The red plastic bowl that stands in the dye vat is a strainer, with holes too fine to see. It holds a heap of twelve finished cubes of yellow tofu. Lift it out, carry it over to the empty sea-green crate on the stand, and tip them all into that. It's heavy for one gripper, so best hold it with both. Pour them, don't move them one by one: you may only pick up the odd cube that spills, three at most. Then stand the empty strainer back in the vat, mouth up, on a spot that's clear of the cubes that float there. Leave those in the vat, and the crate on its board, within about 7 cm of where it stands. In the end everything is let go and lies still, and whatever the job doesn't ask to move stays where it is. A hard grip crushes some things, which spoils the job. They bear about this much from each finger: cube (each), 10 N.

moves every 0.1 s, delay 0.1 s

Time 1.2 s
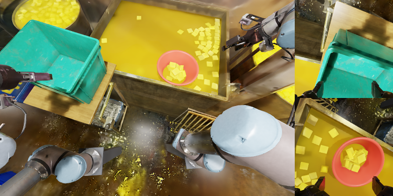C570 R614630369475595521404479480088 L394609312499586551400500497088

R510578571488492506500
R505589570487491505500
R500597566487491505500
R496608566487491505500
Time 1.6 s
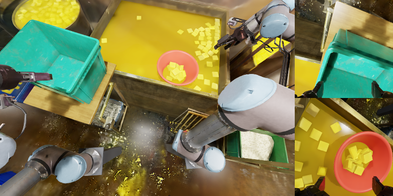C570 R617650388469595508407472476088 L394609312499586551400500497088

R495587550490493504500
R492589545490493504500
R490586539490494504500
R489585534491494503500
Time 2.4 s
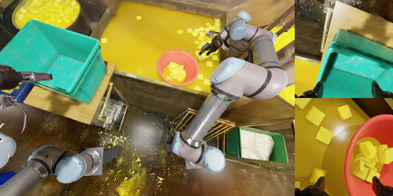C570 R614691409463592489412462471088 L394609312499586551400500497088

R498513504
R499506502
R499503501
hold
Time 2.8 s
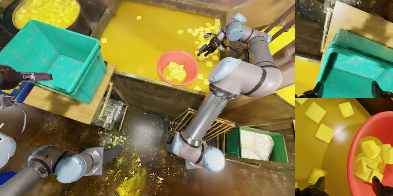C570 R614695410463592487413461471088 L394609312499586551400500497088

hold
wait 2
L503500503
L510501513499500498500
L522502527498499496500
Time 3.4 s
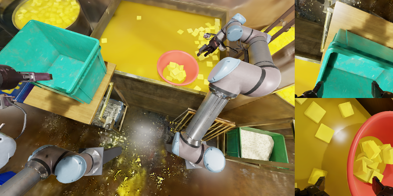C570 R613695410463592487413460471088 L394609312499586551400500497088

L538504546498499493500
L556508564496498490500
L574514580495498488500
L592523593493498486500
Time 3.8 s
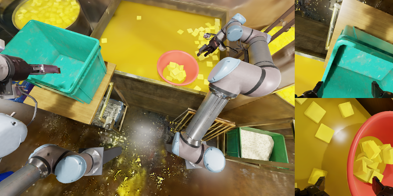C570 R613695410463592487413460471088 L402610321503587549400505496088

L576520575494498489500
L589530580493498488500
L603542584492497487500
L585536567493498489500
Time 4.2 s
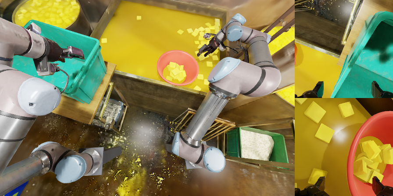C570 R613696410463592487413460471088 L422616341511589544401515494088

L603550573492497488500
L577539553494498491500
L596554559492497490500
L614571563489496488500
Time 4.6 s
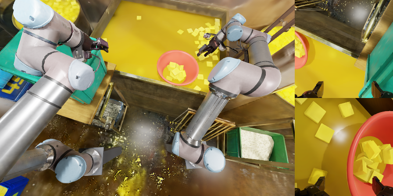C570 R613695410463592487413460471088 L444626358518590538403524490088

L596561550491497490500
L611577550489496490500
L582559535492497493500
L596575534490497492500
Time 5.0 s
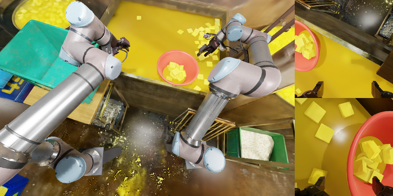C570 R613695410463592487413460471088 L469642371525592532406531485088

L607590531489497491500
L587575524491497493500
L594586520489497493500
L594592513489497493500
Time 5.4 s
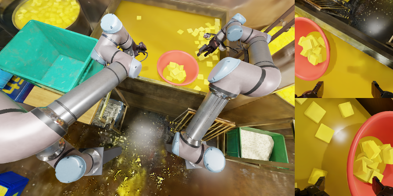C570 R613695410463592487413460471088 L492660378530592525409536480088

L574573509491497495500
L573577504491497495500
L567573500491497496500
L560568498492498496500
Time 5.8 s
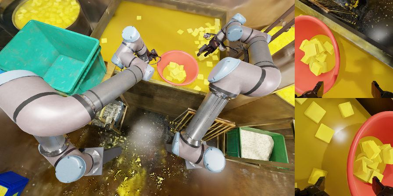C570 R613695410463592487413460471088 L511680381534592518411538474088

L548555497494498497500
L532538498496499498500
L519522498
L511512499
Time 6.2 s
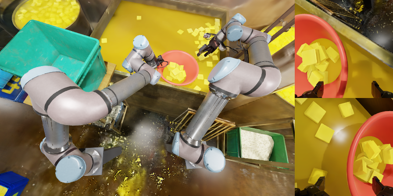C570 R613695410463592487413460471088 L523693380536592513412538471088

L506506500
L504503500
L502501500
hold
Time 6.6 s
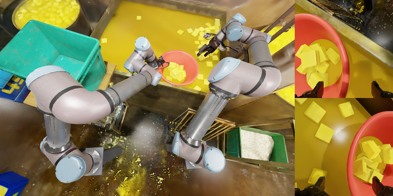C570 R613695410463592487413460471088 L524696380536592513413539470088

hold
hold
hold
R497503496500500500460 L502503498500500500460
R494506492500500500460 L504507495500500500460
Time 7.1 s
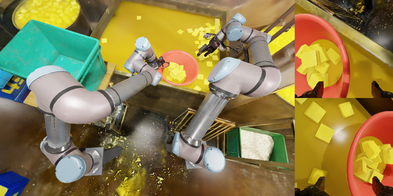C570 R613695410463592487413460471088 L525696380537592513413539470088

R491510489500500500460 L506512495500500500460
R489513489 L507517495
R489516491501500500465 L507520497500500500465
R489518493501500500479 L507521499500500500481
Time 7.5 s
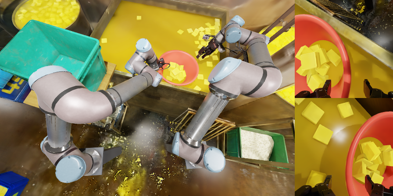C570 R612698408463592487413460471058 L526698379537592513413539470056

R490518494501500500493 L507520500
R491518496 L506519501
R491517496 L506518501
R492515497 L505516502
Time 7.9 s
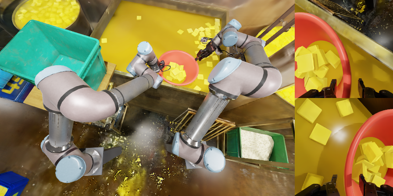C570 R610702407463592487413461471044 L528702379537592513413539470043

R493514497 L505514502
R494513498 L504513502
R494512498 L504511502
R494511498 L504510501
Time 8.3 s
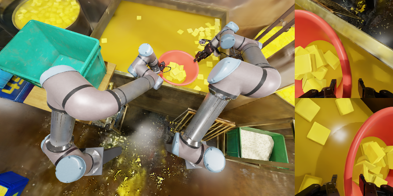C570 R608705406463592488413461471044 L530706380537592513413539470044

R495511498 L503509501
R495511498 L503508501
R496510498 L502508501
R496509498 L502507501
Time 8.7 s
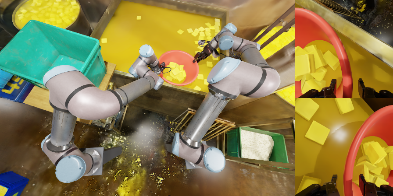C570 R607707406463592488413461471044 L530708380537592513413539470044

R496508499 L502506501
R496508499 L502506501
R497506499 L501504501
R497506499499500500492 L501504501500500500493
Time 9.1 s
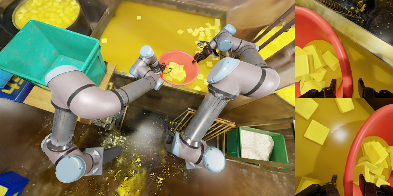C570 R607709406463592488413461471044 L531710380537592513413539470044

R497506499499500500492 L501504501500500500493
R497506499499500500492 L501504501500500500493
R497506499 L501504501
R498506499 L501504501
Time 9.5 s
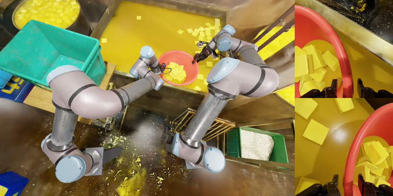C570 R606710405463592487413461471038 L531711380537592513413539470038

R498506499 L501503500
R498506498 L501503500
R497506498 L501503500
R497506498 L501504501
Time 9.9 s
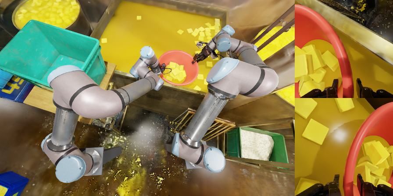C570 R606711405463592487413461471036 L532711380537592513413539471036

R497506498 L501504501
R498506499 L501504501
R498505499500499500464 L501503500500500500463
R498504499500499500464 L500502500500500500463
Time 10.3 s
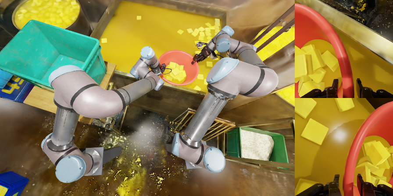C570 R605711405463592487413461471036 L532712380537592513413539471036

R499503499500499500464 L500501500500500500463
R499503499
R499502499500500500472 L499500500500500501473
R500502499500500500482 L498501500500500501482
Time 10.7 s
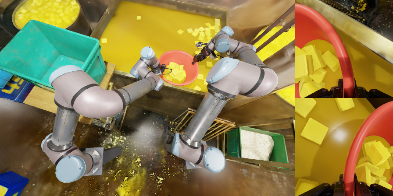C570 R605712405463592487413461471018 L533712380538592513413540471018

R500502499500500500482 L498501500500500501482
R500502499500500500482 L498501500500500501482
R500502499 L498501500
L498501500
L498501500
L498501500
L498501500
L498501500
L498501500
L498501500
L498501500
L498501500
L498501500
L498501500
L498501500
L498501500
L498501500
L498501500
L498501500
R499496500 L497495500
R498490501 L497490501
R497484501 L496484502
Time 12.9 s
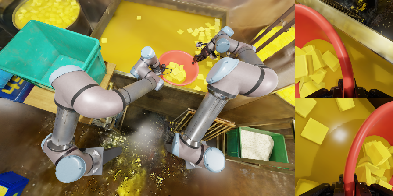C570 R605712405463592488413461471018 L533712380537592513413539471018

R496478502 L495478503
R497474503 L496473505
R496472503 L494472504
R494473503 L493472504
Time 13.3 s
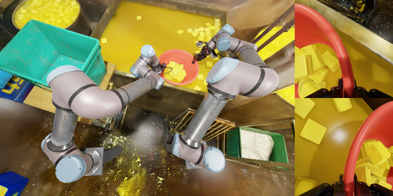C570 R604708405463592487413460471018 L532709380536592512412538471018

R493473503 L491472503
R492473502 L491472503
R491473502 L490472503
R491473502 L490472503
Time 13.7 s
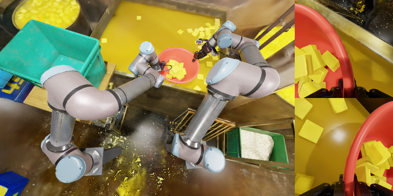C570 R603703406463592487413460471018 L530703381536592512412538471018

R491473502 L490472503
R491473502 L490473503
R491473502 L490473503
R491473502 L490473503
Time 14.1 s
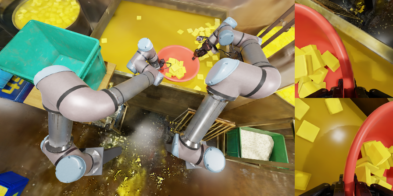C570 R600697406463592487413460471018 L528698381536592512412538471018

R493478502 L491477503
R495483501 L494483502
R497488501 L496488502
R498492501 L497491502
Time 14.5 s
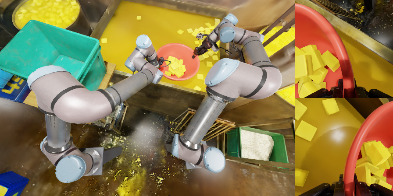C570 R598693406463592487413460471018 L526693381536592512412538471018

R499494501 L498493502
R500495501 L499494502
R500496501 L499495502
R500497500 L499496501
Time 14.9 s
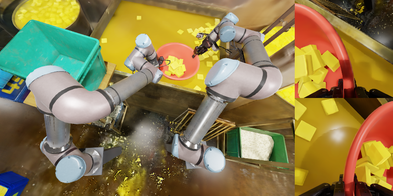C570 R598692406463592487413460471018 L525692382536592512412538471018

L500498501
hold
hold
hold
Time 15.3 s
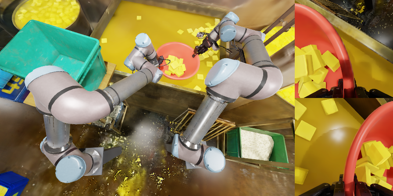C570 R598691407463592487413461471018 L525691382537592513413539471018

R501502500
R501502500
R501502500
R501502500
R501502499
R501503499
R496499498 L496498498
R492495496 L491494497
R488491495 L487490495
R485489494 L484488494
R484488493 L483487494
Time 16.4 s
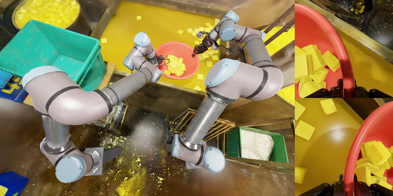C570 R596689406463592488413461471018 L524689382537592513413539471018

R483487493 L482487493
R483487493 L482487493
R483487493 L482487493
R483487493 L482487493
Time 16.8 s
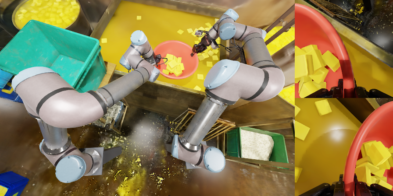C570 R592685405463592488413461471018 L520685380537592513413539471018

R483487493 L482487494
R483487493 L482487494
R483487493 L482487494
R482486493 L482487493
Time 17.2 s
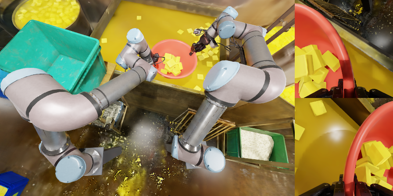C570 R588681404463592488413461471018 L515681379537592513413539471018

R482486493 L482487493
R482486493 L481487493
R483487493 L482487493
R483487493 L482487493
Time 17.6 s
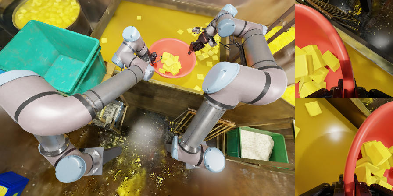C570 R584677402463592488413461471018 L511677378537592513413539471018

R483487493 L482487493
R483487493 L482487493
R482487493 L482487493
R482487493 L482487494
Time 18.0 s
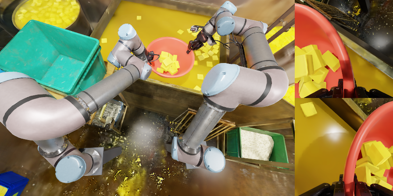C570 R580673401463592488413461471018 L507674376537592513413539471018

R482487493 L482487494
R482487493 L482487494
R483487493 L482487493
R483487493 L482487493
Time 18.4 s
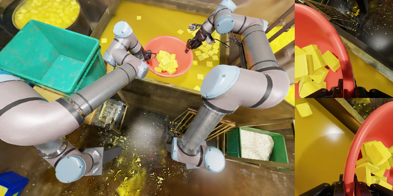C570 R575670399463592488413461471018 L503670375537592513413539471018

R483487493501500500490 L482487493501500501490
R483486493 L482487493
R483486493 L482487494
R482486494 L482487494
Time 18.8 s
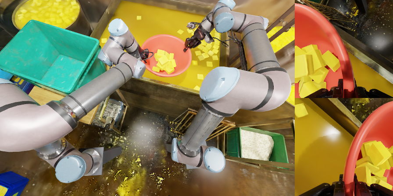C570 R571666398463592488413461470018 L498666373537592513413539471018

R482487494501500501490 L482487494
R482487494 L482487494501500501490
R483487494 L482487494
R483487494501500501490 L482487494
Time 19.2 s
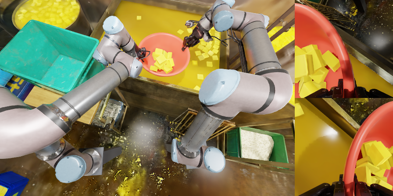C570 R567662397462592489413461470018 L494662372536592514412539471018

R483487494 L482487493501500501490
R483487493501500500490 L482487493
R482487493502500500490 L482488493502500501490
R482487493 L482488494
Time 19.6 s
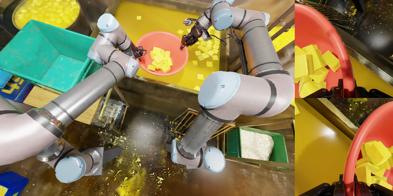C570 R563658396462592490413461470018 L490658371536592515412539472018

R482486494 L482487494
R482486494502500501490 L482487494502500501490
R483487494 L482487494
R483487494 L482487494
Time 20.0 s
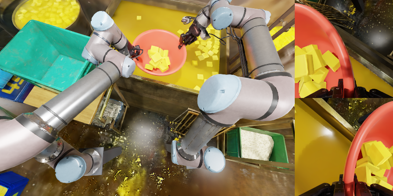C570 R558654394462592492413461469018 L485654369536592517412539473018

R483487494502500501490 L482487494502500501490
R483487494 L482487494
R483487494 L482487494502500501490
R482487494502500501490 L482487494
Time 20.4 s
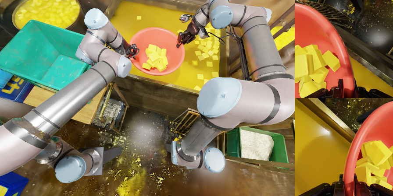C570 R554650393461592494414461468018 L481650368535592518412539473018

R482487494 L482487494502500502490
R482487494502500501490 L482487494
R483487495 L482487494502500502490
R483487495502499501490 L482488494
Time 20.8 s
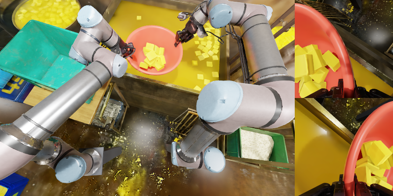C570 R550646391460592495414461468018 L477646367535592520412539474018

R483487495 L482488494502500501490
R483486495502499501490 L482487494503500501490
R483486494503500501490 L482487494
R483485494 L482487494503500501490
